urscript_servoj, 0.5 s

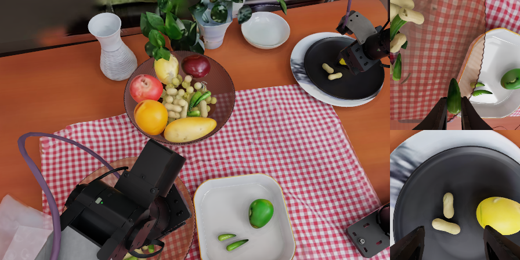R joints -26 101 66 -31 -12 -36, 378 -549 84, 45 0 -89, 18 -98 9, 53. L joints -57 113 96 -59 8 -60, 213 24 135, 1 -28 -96, 3 -96 28, 12. Camera 117 25 698, 38 -19 -91, -45 -89 0
servoj([-0.4590, 1.7651, 1.1559, -0.5366, -0.2032, -0.6222]) # right
rq_move(105) # right
servoj([-0.9992, 1.9687, 1.6720, -1.0338, 0.1465, -1.0468]) # left
rq_move(220) # left

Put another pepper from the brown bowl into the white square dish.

rq_move(106) # right
servoj([-1.0630, 1.9766, 1.7103, -0.9992, 0.0749, -0.6251]) # left
rq_move(236) # left
